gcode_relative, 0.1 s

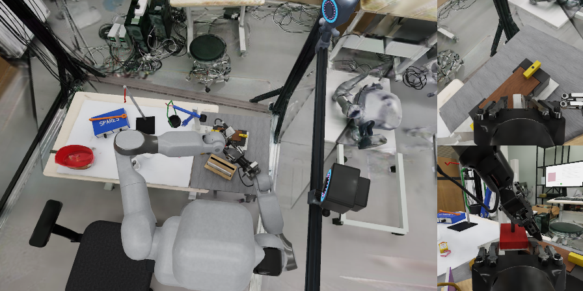R 510 -42 142, 69 70 -18, 71 -70 -3, 52. L 567 -58 148, 50 -24 -83, -69 -69 -21, 27. Camera 62 -32 1294, 36 2 -93, 10 -99 1

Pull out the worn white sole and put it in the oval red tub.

T1 G91 G1 X0.0 Y0.0 Z0.0 A0.0 B0.0 C0.0 S10.5
T2 G91 G1 X0.0 Y0.0 Z0.0 A0.0 B0.0 C0.0 S27.2
